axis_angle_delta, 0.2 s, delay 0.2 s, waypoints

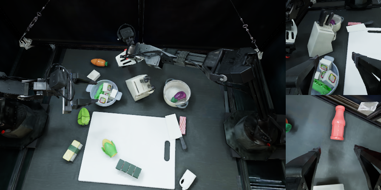R 323 40 55, 48 23 -85, 46 -89 2, 60. L 87 148 175, 20 -92 -33, -98 -19 -8, 60. Camera -218 -26 787, 44 0 -90, 4 -100 2

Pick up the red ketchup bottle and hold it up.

right position: 1.2 0.5 1.0; rotation: 0.88 -0.48 0.00 2.0
left position: 0.0 0.0 0.1; rotation: -0.80 -0.54 -0.26 0.1
